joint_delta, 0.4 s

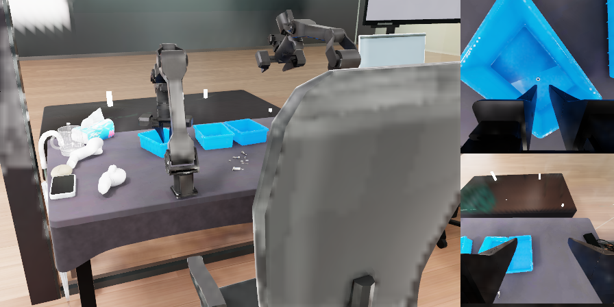R joints 0 70 73 -44 1 1, 354 -235 270, 75 -1 -66, -3 -100 -1, 85. L joints -7 112 80 -57 0 18, 362 187 40, 3 0 -100, -43 -90 -1, 19. Camera -1027 516 521, 86 -36 -35, -38 -92 0

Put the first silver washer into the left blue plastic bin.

L492441465498501492499
